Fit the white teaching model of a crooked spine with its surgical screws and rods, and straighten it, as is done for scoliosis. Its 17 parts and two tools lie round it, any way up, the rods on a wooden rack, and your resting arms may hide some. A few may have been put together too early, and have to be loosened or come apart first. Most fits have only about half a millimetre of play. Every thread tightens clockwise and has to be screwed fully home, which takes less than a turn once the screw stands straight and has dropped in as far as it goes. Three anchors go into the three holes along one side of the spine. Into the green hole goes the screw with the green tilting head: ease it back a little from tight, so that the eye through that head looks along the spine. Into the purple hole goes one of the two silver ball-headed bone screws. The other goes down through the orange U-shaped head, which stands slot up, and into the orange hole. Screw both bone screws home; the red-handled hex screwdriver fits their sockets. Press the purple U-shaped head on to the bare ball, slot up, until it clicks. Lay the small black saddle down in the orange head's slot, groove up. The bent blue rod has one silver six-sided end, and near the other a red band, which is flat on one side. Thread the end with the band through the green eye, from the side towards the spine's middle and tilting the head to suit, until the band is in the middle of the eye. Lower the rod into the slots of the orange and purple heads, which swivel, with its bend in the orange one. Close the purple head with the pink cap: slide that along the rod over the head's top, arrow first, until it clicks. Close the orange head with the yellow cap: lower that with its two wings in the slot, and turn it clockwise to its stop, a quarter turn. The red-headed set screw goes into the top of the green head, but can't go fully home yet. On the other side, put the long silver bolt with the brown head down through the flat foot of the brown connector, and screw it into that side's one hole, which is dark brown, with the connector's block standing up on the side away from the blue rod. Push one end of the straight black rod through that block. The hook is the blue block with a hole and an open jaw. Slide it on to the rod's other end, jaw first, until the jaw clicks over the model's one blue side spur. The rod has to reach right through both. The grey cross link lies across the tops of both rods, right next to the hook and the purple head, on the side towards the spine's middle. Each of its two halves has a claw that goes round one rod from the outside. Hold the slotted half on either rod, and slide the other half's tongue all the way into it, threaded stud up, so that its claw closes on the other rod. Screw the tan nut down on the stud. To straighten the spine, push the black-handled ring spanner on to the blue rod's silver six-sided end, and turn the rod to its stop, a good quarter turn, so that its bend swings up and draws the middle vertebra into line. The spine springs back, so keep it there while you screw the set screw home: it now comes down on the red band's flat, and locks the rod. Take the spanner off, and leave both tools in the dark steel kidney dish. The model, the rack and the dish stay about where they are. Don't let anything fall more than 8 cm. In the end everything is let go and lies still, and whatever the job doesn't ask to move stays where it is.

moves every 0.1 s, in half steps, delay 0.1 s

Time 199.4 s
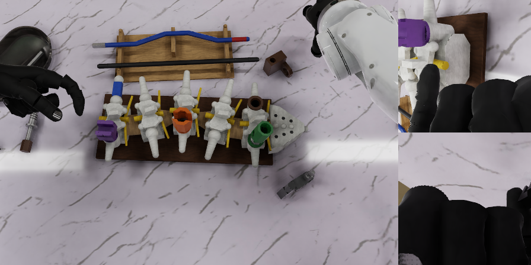C569 R559662363500600499476499403038e587591259 L441647315580509441528582550043e396591246

R411456449500444500490
R399460436500436502490
R395462431500432502490
R397462431500432500490
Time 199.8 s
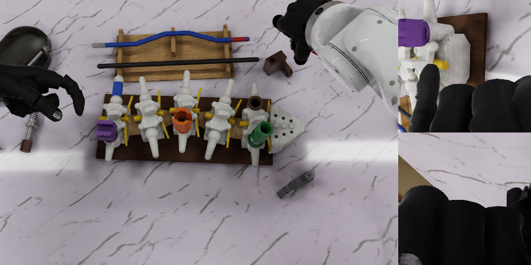C569 R543654353500600498513498401038e595588256 L441647315580509441528582550043e396591246

R397460433502434500490
R397458433502434500490
R399460434500432500490
R399458436500432500490
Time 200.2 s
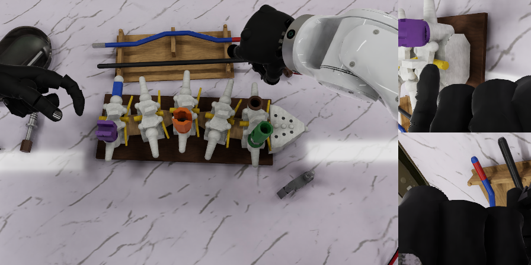C569 R523647339501600498558498419038e598584256 L441647315580509441528582550043e396591246

R399458438500434500490
R399462438500436502490
R405466438502438502490
R421488450502448500490
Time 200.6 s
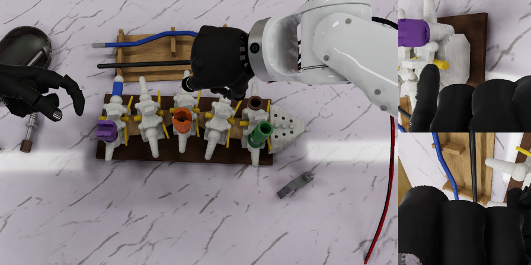C569 R500639323501600498591499459038e593581262 L441647315580509441528582550043e396591246

R435506458500456498490
R455518470498470498490
R470516480500480500490
R487510492500492500490
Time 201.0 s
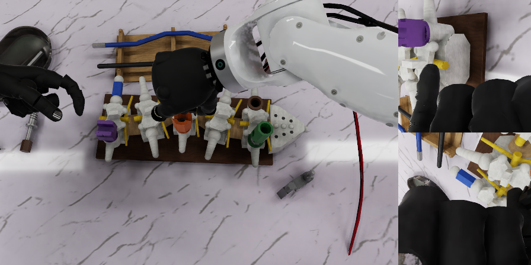C569 R491641317501600499598499480038e588581267 L441647315580509441528582550043e396591246

R494502497e497490508
Re499490506
hold
hold
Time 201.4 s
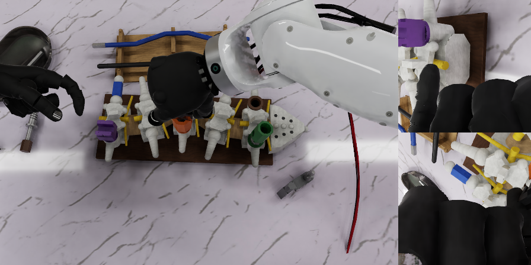C569 R490641316501600499598499482038e586580268 L441647315580509441528582550043e396591246

hold
R502510500500498496490
R502520500501498492490
R498514498501498494490
R498504498
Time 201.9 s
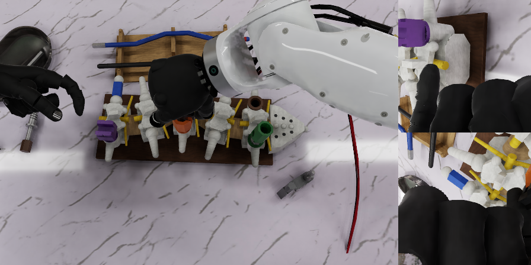C569 R490644317504600499598496483038e586580268 L441647315580509441528582550043e396591246

hold
hold
R500506498
R500510498
R500514498
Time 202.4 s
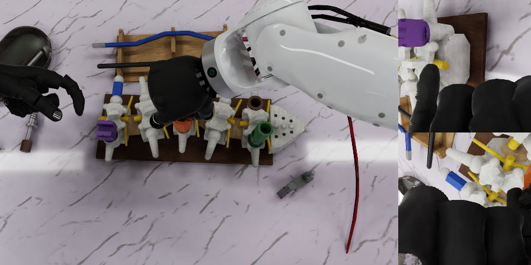C569 R490645317505600500598495483038e585580269 L441647315580509441528582550043e396591246

R498514498
R500520500e495492505
R500526500e495492507
R500526500
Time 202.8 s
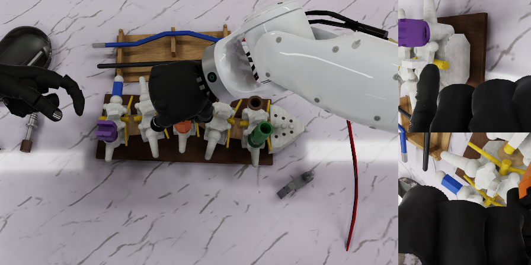C569 R490647317504600499598495483038e585580269 L441647315580509441528582550043e396591246

R500524500
R500516500498494500490
R498508500498486500490
R498502502500486500490
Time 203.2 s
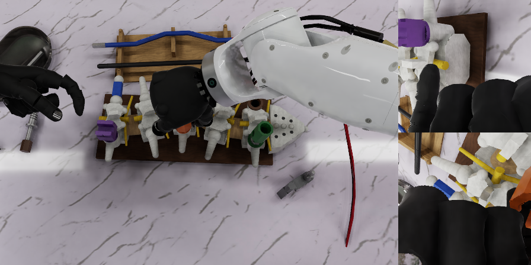C569 R490651316505600499599495487038e583580270 L441647315580509441528582550043e396591246

R498500500500488500490
R500500500500494500490
Re497488508
Re499490506
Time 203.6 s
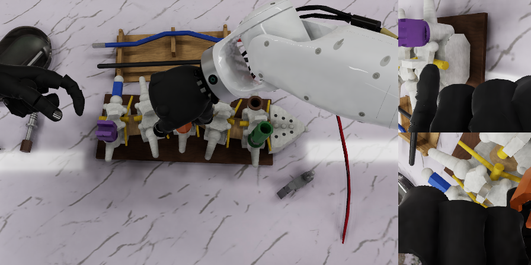C569 R489651316504600499600496493038e582578271 L441647315580509441528582550043e396591246

hold
hold
hold
R500500500500500500519
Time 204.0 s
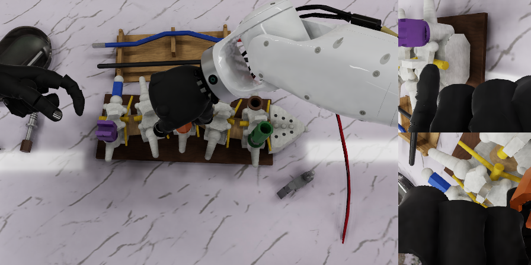C569 R490651317505600499600495493038e582577272 L441647315580509441528582550043e396591246

R500500500500500500519
R500500500500500500511
hold
hold
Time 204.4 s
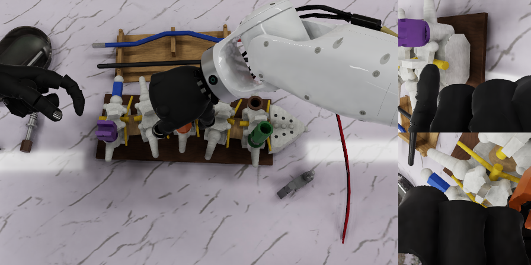C569 R490651316505600499600495493049e582577272 L441647315580509441528582550043e396591246

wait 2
R500478500
R500456500
R507438495493514507500
R514434488486528514500
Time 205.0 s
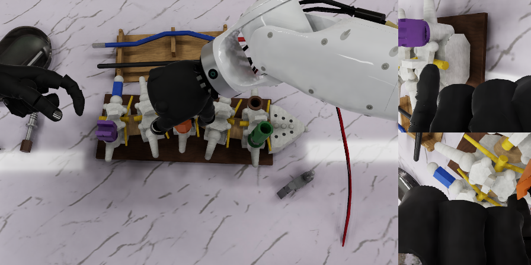C569 R490646316504600498600496491050e584576271 L441647315580509441528582550043e396591246

R525456477479546524500 L518492516513500512500
R530476467472560531500e579516433 L537482531523498525500
R537494458466564534500e580520421 L570486551537496543478
R535498456466566534500 L591502563549496558478
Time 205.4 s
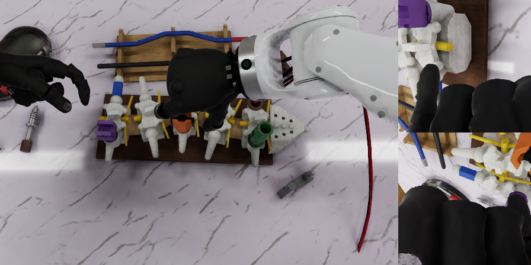C569 R495637312481597483589510455050e597577261 L445646321579527445514579560038e395590246

R536502454466566534500 L611508570555498563491
R534502452464566534500 L620512573557498563500
R534500454463566536500 L622520571555498561500
R532498453465566536500 L623526567551498560500
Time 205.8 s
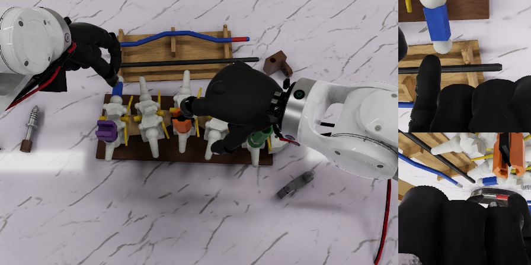C569 R502636305447582479552512415050e610580244 L463650337556578472477547585022e402592251

R532500453466564532500 L604526557544498552500
R528500453468560532500 L587526547537500545500
R523498460472550529500 L556522535526498533500
R520502466477542523500 L542518523515498524500
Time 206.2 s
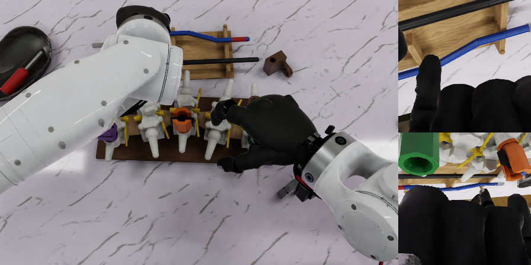C569 R509636298422562493507497400050e615581231 L481654349524597501465508593022e421595263

R513498477484530516500 L516510514509498513500e543518497
R508500481487520510500 L505504505e520522484
R505498491495510505500 L498508496
R500498496 L498504498
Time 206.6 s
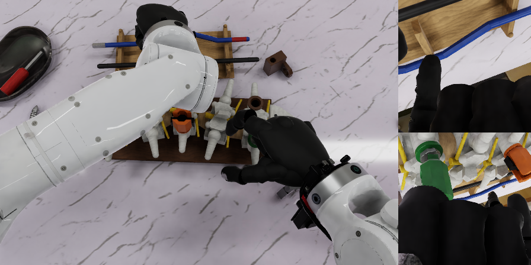C569 R511636294415553503487486402050e616582225 L485655352516599507464499593022e430597264

hold
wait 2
L492506519
L485514539
L475522559
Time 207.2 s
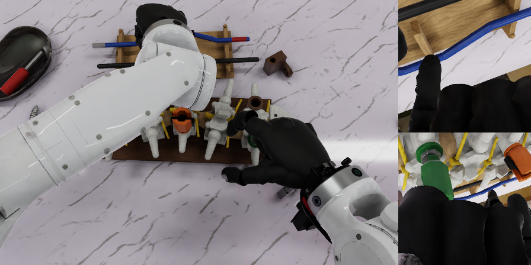C569 R511636294415553504487486402050e616582225 L484657355516598506464500593022e432597264

L469524571
L470524565
L474522553
L486524531
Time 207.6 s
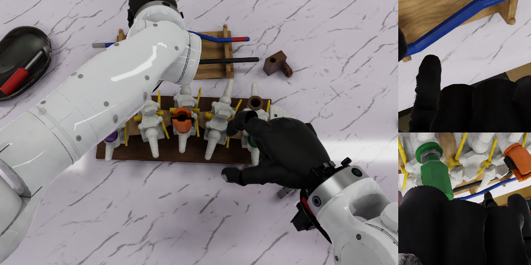C569 R511636294415553504487486402050e616582225 L479662367516598506464500593022e439596267

L492526515
L500528504
L500528502
L500518500
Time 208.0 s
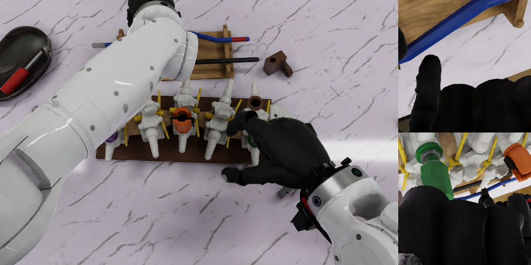C569 R511636294415553504487486402050e616582225 L479667370516598507464499593022e444595268

L498508498
L500500500498500498477
L500500500498500498477
hold
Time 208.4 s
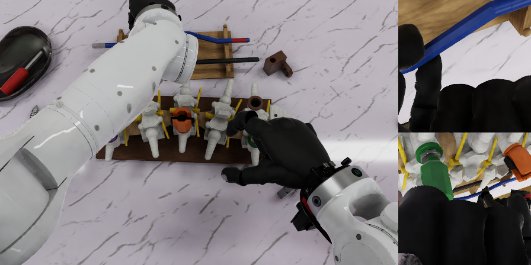C569 R511636294415553504487486402050e616582225 L479668369517598506464501593007e445595267

hold
hold
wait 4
L500476500
L500452500
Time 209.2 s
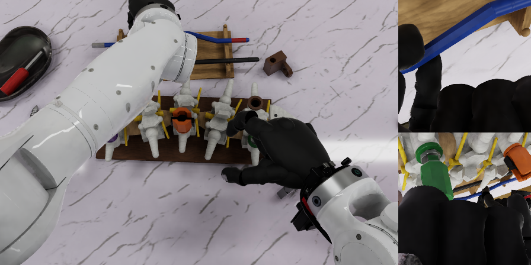C569 R511636294415553504487486402050e616582225 L478667369517598505463502593007e442595267

L502436486504502502497
L502434466503504504497
L499440425501506508497
L496444395501506510497
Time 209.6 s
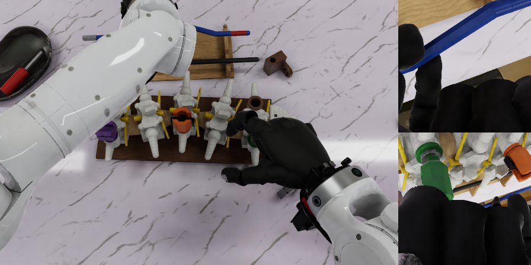C569 R511636294415553504487486402050e616582225 L477656364514599506463500593007e433595267

L499448377501510510497
L499446373501510512497
L497444375501508512497e442504465
L501442377501510510497e457514459
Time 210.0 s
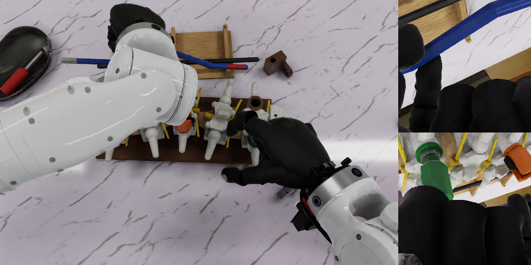C569 R511636294415553504487486402050e616582225 L475644341505600506466496594007e416593263

L500456383497508506497
L498462395497506508497
L499490421499506508497e491530459
L501516440500506504497e500546446
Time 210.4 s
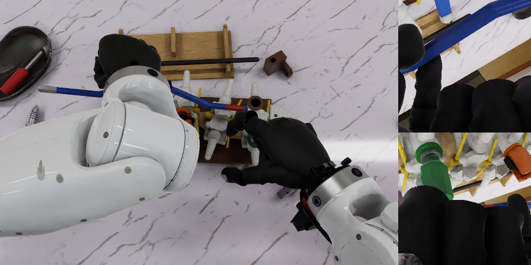C569 R511636294415553504487486402050e616582225 L473634319497600507472492596007e409595255

L501540462
L502540484
L500524498e511522477
L500512496e510518481
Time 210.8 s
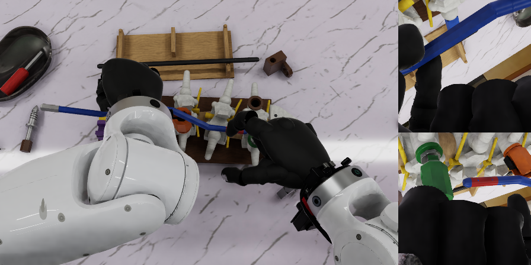C569 R511636294415553504487486402050e616582225 L473640314497600506473494596007e409600249

L500504498
L500502500
hold
hold
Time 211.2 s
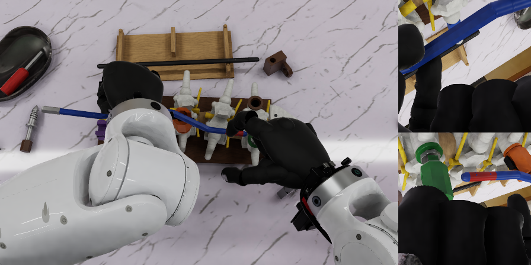C569 R511636294415553504487486402050e616582225 L473640314498600505472494596007e411602247

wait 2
L510500501500498504497
L520500500499494506497
L518502500e533522492
L508502499e516518486
L498504498
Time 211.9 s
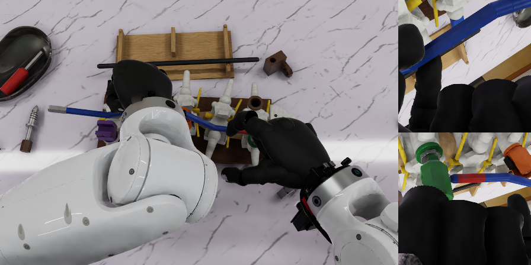C569 R511636294415553504487486402050e616582225 L476640314495600505470494595007e415604248

hold
hold
hold
L504500498
L508502499
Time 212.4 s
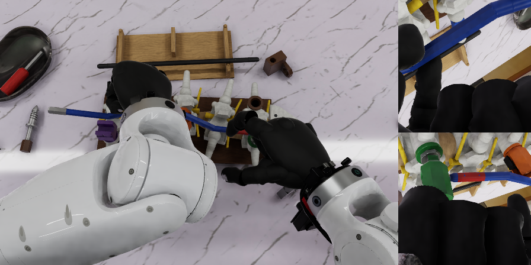C569 R511636294415553504487486402050e616582225 L476640314495600505470494595007e416605246

L510504499e523524475
L510504497e528530465
L511508493
L510504497
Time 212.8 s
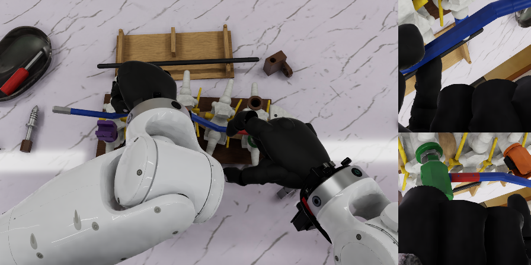C569 R511636294415553504487486402050e616582225 L478641314495600505470493595007e419609243

L510502499e525520475
L510502499e530524465
L507506495
L502504498
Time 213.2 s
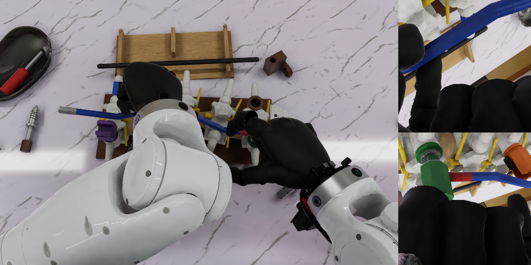C569 R511636294415553504487486402050e616582225 L480641314495600505470494595007e424612239

hold
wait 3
L506502499
L512502499
L516504498e531516476
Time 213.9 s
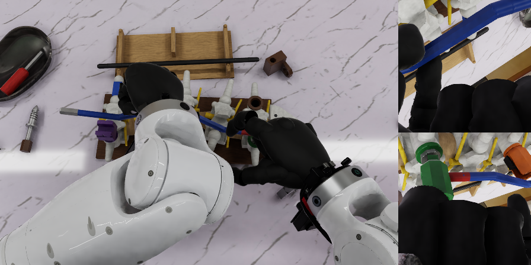C569 R511636294415553504487486402050e616582225 L480642314495600505470494595007e425613238

L517504496e536520468
L517510492
L515506496
L510504499e520508484
